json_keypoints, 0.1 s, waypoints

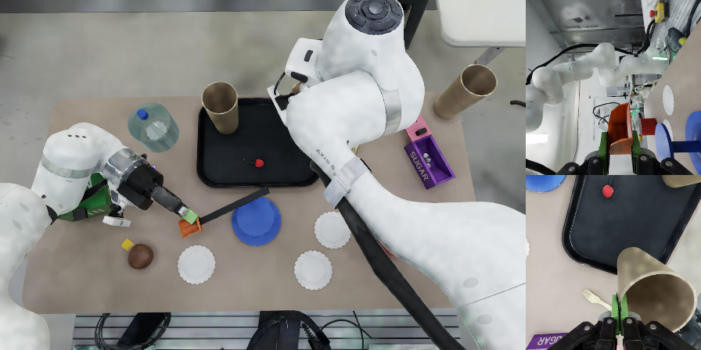R 628 -135 210, 8 4 -100, 91 39 9, 4. L 400 142 163, -59 -81 0, 0 0 -100, 26. Camera 314 -17 875, 25 1 -97, -1 -100 -1
{"right": {"points": [618.0, -140.1, 329.8, 616.8, -139.9, 209.2, 638.7, -130.5, 211.4]}, "left": {"points": [471.2, 239.0, 162.5, 400.3, 142.1, 139.9, 400.6, 142.1, 185.9]}}

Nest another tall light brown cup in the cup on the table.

{"right": {"points": [634.2, -240.6, 387.9, 634.2, -240.4, 267.5, 653.4, -234.5, 269.2]}, "left": {"points": [471.2, 239.7, 162.4, 400.3, 142.8, 152.7, 400.6, 142.7, 173.0]}}
